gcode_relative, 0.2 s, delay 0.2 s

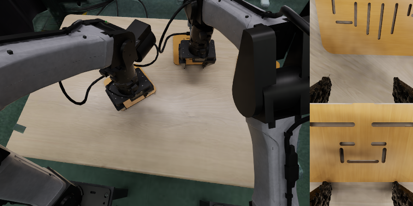R 455 -67 14, 5 1 -100, 10 -99 0, 65. L 280 107 56, 2 -1 -100, 65 -76 1, 67. Camera 55 -12 547, 41 10 -91, 13 -99 -5

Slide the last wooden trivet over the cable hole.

T1 G91 G1 X12.5 Y1.5 Z0.1 A0.1 B-2.3 C-0.3 S65.0
T2 G91 G1 X0.0 Y0.0 Z0.0 A0.0 B0.0 C0.0 S65.4
